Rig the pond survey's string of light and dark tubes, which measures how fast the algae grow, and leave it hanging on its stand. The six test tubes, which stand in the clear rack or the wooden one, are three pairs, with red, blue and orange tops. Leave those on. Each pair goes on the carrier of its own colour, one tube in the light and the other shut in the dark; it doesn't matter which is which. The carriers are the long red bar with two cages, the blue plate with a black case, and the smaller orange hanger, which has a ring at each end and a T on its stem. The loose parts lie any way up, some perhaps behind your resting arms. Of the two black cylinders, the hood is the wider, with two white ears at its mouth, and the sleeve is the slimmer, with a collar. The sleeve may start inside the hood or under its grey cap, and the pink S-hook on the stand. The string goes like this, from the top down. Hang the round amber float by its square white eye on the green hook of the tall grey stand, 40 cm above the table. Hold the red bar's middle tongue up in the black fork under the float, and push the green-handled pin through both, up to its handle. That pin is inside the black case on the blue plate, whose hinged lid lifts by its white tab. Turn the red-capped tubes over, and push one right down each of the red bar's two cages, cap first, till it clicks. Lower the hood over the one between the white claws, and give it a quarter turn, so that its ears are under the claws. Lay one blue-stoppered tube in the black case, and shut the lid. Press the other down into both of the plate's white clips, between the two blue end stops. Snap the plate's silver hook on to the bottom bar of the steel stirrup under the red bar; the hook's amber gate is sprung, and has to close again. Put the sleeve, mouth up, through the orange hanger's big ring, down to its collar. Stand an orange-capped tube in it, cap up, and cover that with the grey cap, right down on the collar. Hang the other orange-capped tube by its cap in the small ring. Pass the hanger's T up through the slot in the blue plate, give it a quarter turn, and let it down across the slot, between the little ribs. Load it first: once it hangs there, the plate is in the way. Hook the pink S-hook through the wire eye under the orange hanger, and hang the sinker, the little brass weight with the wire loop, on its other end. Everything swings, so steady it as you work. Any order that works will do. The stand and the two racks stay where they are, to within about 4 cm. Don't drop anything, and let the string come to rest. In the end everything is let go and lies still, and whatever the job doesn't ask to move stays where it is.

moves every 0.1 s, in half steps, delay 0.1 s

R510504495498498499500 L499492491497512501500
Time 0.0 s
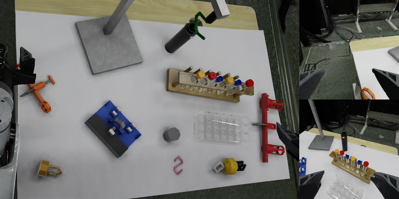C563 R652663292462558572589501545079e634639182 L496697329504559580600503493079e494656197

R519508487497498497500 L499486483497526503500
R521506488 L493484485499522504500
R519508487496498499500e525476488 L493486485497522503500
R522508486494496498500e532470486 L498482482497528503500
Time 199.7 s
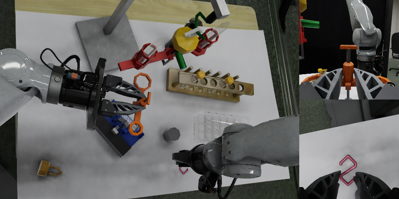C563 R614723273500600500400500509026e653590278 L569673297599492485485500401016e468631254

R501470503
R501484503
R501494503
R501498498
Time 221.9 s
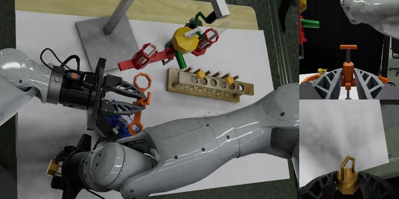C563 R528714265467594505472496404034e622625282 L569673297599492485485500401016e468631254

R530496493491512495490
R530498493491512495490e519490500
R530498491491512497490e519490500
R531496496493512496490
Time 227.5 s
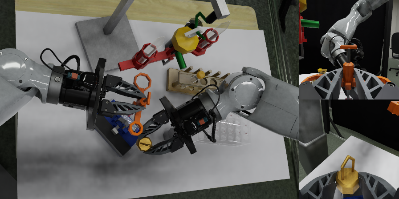C563 R576702280427551455442487580034e660614263 L569673297599492485485500401016e468631254

R496502530492514504490
R496502530492514504490
R494502530492514504490
R499502516495508502490
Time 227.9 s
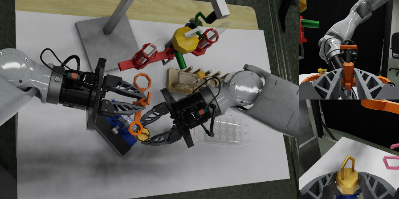C563 R575702285421547460450490586034e658615264 L569673297599492485485500401016e468631254

R499502516497508503490e496516494
R496500524494510504490e493518496
R495502528492512504490
R496502524495510502490
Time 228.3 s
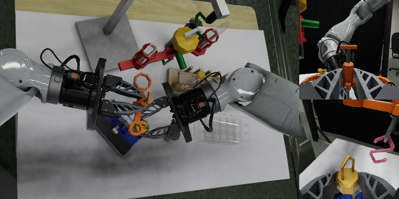C563 R574702290418544464456492590034e657618264 L569673297599492485485500401016e468631254

R497502522495510502490
R497502520495510502490
R497502514497508503490
R498502512497506503490
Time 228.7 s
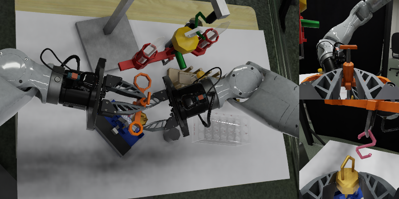C563 R573702294415541468463495593034e655619265 L569673297599492485485500401016e468631254

R497502514497506503490
R499500515497506501490
R500500513497506501490
R498500512497506501490
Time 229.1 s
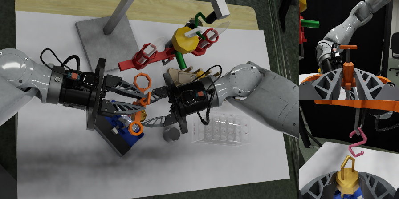C563 R573702296413539470466496594034e654620265 L569673297599492485485500401016e468631254

R499502510
R499502508497504501490
R499500508
R499500508497504501490
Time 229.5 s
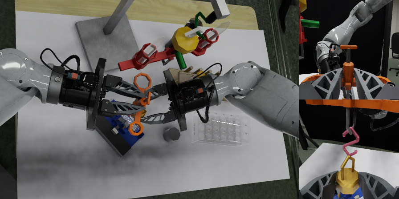C563 R573702299412538473469498595034e653621266 L569673297599492485485500401016e468631254

R499500508
R499502508497504501490
R499502508
R499500508497504501490
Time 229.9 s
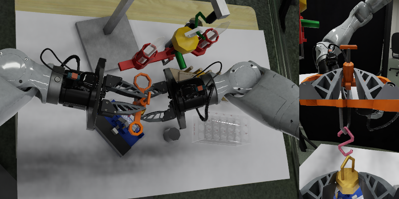C563 R572702300411537474472499596034e653622266 L569673297599492485485500401016e468631254

R499500508
R500502506499504502490
R500500506
R499500508497504501490
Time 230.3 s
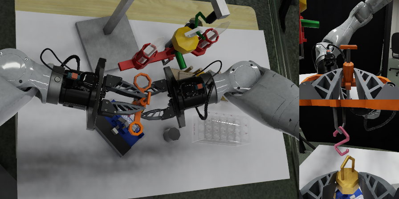C563 R572702301410536475474500596034e652622266 L569673297599492485485500401016e468631254

R497500508
hold
hold
hold
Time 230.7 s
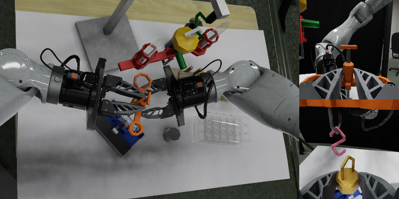C563 R572702302409535476475501597034e651623266 L569673297599492485485500401016e468631254

hold
R490500499
R479500495
R472498495499502502490
R472500490
R472502488
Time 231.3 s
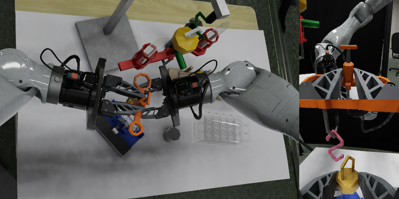C563 R568702302409535477476501597034e651623266 L569673297599492485485500401016e468631254

R481502481
R493504478
R499510478
R500514481
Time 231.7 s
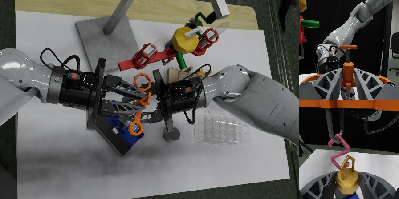C563 R564702299409534477476501597034e651623266 L569673297599492485485500401016e468631254

R500516487
R501518492
R501512498
R501506498
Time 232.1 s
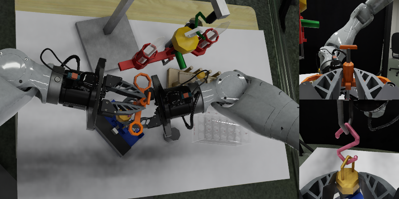C563 R565705297409535477476501597034e651624265 L569673297599492485485500401016e468631254

R500502500500500500514
R500502500500500500514
R501502498500500500512
hold
